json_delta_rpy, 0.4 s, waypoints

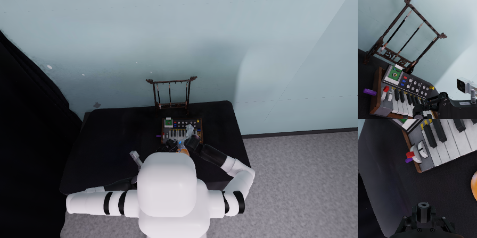R 418 45 132, 35 57 -74, -37 -64 -67, 24. L 378 90 147, 89 -44 -11, -28 -72 64, 35. Camera -148 -30 1257, 57 1 -82, -1 -100 -1

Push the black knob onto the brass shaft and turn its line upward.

{"right": {"position": {"x": 0.6, "y": 9.1, "z": 8.2}, "rotation": {"roll": 3.8, "pitch": -1.6, "yaw": -1.8}, "grip": 0.00}, "left": {"position": {"x": 0.1, "y": -0.1, "z": 0.1}, "grip": 0.51}}
